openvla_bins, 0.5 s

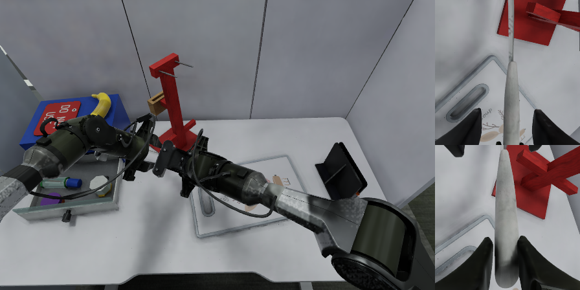R -75 51 636, -27 1 96, 32 -94 10, 19. L -158 27 624, 38 23 90, 32 -94 10, 41. Camera 699, -2 -63 -78

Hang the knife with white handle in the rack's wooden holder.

128 128 128 128 128 128 0 128 128 128 128 128 128 107
